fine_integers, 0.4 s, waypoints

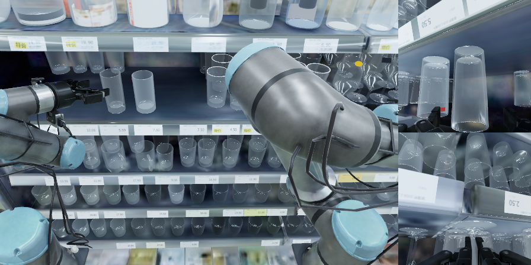R 414 -485 45, 84 33 -43, -37 93 0, 9. L 451 293 114, 79 -55 -26, 57 82 0, 87. Camera -339 7 557, 78 -4 -62, -3 -100 2
41396,-48524,4542,-3791,19850,2409,870,45060,29315,11359,5595,17713,-4238,8693

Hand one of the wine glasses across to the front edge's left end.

35027,-36956,4697,-8245,18716,5284,0,40966,25112,11074,7224,17164,-5566,8760
